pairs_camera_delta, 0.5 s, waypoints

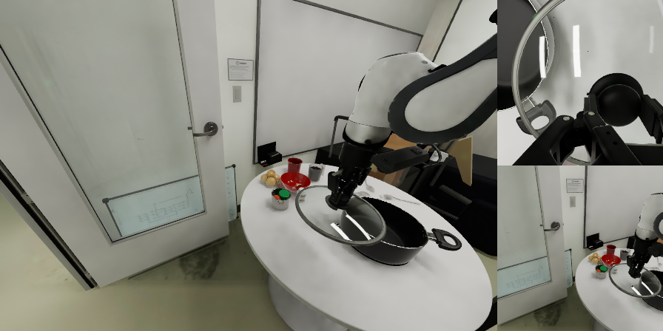R 272 92 479, -3 88 47, -92 17 -36, 45. Camera 537, 1 -88 -47

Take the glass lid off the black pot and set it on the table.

position x=-55 y=+55 z=+17 rotation rx=-0.5 ry=+2.0 rz=+0.0 grip=-39
